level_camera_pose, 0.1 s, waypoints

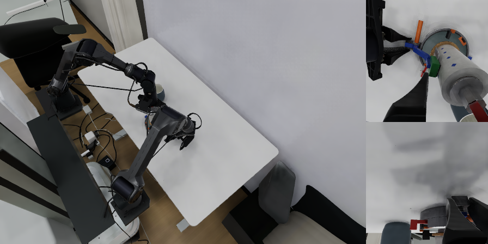R -69 1077 631, -45 82 36, -62 0 -78, 22. L -148 950 691, -1 100 1, -91 -1 41, 79. Camera 1095, 0 84 55, 100 0 0
R483769408455582536438500422022 L463737423499600501409499541079

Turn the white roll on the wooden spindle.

R483769408455582536438500422017 L463737423499600501409499540079
